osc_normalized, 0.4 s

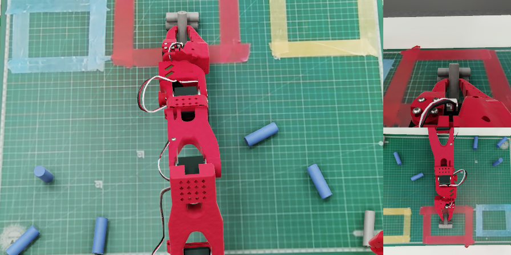R 370 33 33, 86 6 -51, 4 -100 -4, 13. Camera -10 1 871, 26 1 -96, 0 -100 -1

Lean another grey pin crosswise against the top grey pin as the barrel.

[-0.004, 0.003, -0.004, 0.000, -0.007, 0.000, 0.54]
